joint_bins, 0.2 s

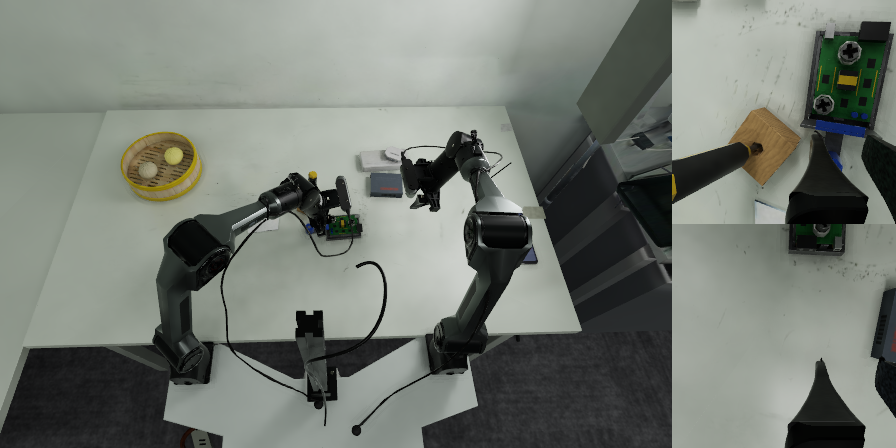R joints -3 107 -82 20 71 -108, 366 -249 124, 3 32 -95, 99 12 7, 38. L joints -43 112 -84 4 44 37, 344 -13 85, 28 -22 -93, -95 -16 -25, 32. Camera -189 -16 972, 49 -3 -87, -3 -100 1

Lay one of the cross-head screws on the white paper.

123 129 129 129 129 128 96 128 145 98 126 155 141 80
